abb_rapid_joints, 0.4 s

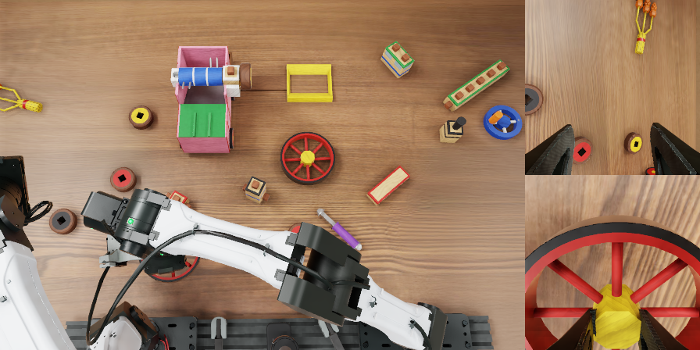R joints 71 134 119 -71 -2 -29, 153 199 83, -2 8 -100, 99 16 0, 28. L joints 35 62 58 -45 0 -60, 246 430 238, 54 38 -75, 82 -2 57, 49. Camera 20 23 905, 32 0 -95, -2 -100 -1
T_ROB_R: MoveAbsJ [71.3,134.3,119.0,-70.5,-2.4,-28.6], vmax, fine, tool0;
T_ROB_R: g_MoveTo 27.7;
T_ROB_L: MoveAbsJ [35.4,62.2,58.4,-45.1,0.2,-59.7], vmax, fine, tool0;
T_ROB_L: g_MoveTo 49.1;

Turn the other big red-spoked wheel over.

T_ROB_R: MoveAbsJ [73.1,138.8,119.5,-69.8,0.1,-26.9], vmax, fine, tool0;
T_ROB_R: g_MoveTo 0.0;
T_ROB_L: MoveAbsJ [35.4,61.8,58.1,-44.9,-0.1,-59.6], vmax, fine, tool0;
T_ROB_L: g_MoveTo 49.6;
